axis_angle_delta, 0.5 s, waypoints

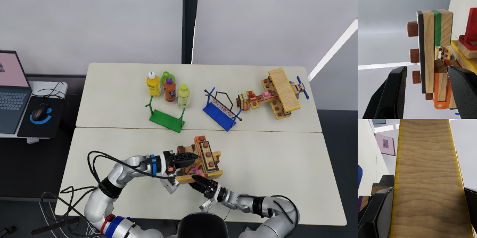R 229 15 148, 40 91 14, 9 -19 98, 63. L 247 18 357, 20 -96 -22, -7 21 -98, 37. Camera 41 49 1048, 44 2 -90, 2 -100 -2

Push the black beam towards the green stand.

right position: 0.0 0.0 0.0; rotation: 0.64 0.40 -0.66 0.1; gripper: 4.8
left position: 1.3 -3.5 -0.5; rotation: -0.44 0.89 0.16 4.3; gripper: 3.6
